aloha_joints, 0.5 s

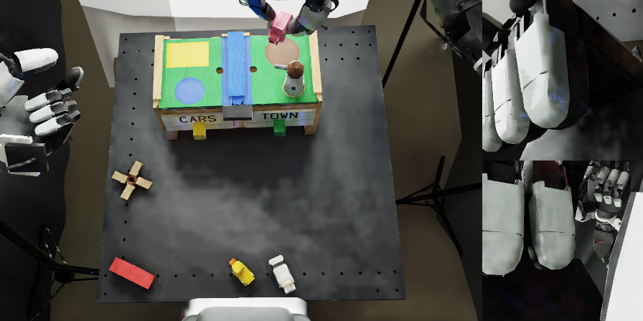R joints 11 -91 113 -129 55 42, 562 -39 225, -38 28 -88, -46 -89 -8, 20, tips 39 95 67, 41 49 72, 22 74 4, 36 74 -10, 49 73 -28. L joints 31 -37 77 -68 41 -31, 506 260 216, 82 -52 25, 8 -34 -94, 35, tips 24 -101 84, 23 -39 86, 23 -73 23, 39 -70 12, 57 -68 2. Camera 129 -10 839, 35 4 -94, 0 -100 -5
[0.542, -0.647, 1.340, -1.183, 0.711, -0.544, 0.37, 0.024, -0.101, 0.084, 0.023, -0.039, 0.086, 0.023, -0.073, 0.023, 0.039, -0.070, 0.012, 0.057, -0.068, 0.002, 0.195, -1.592, 1.967, -2.245, 0.964, 0.733, 0.22, 0.039, 0.095, 0.067, 0.041, 0.049, 0.072, 0.022, 0.074, 0.004, 0.036, 0.074, -0.010, 0.049, 0.073, -0.028]

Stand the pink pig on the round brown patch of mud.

[0.542, -0.647, 1.340, -1.183, 0.711, -0.544, 0.43, 0.024, -0.101, 0.084, 0.023, -0.039, 0.086, 0.023, -0.073, 0.023, 0.039, -0.070, 0.012, 0.057, -0.068, 0.002, 0.050, -1.746, 2.254, -2.155, 1.016, 0.620, 0.00, 0.039, 0.095, 0.067, 0.041, 0.049, 0.072, 0.022, 0.074, 0.004, 0.036, 0.074, -0.011, 0.049, 0.073, -0.028]
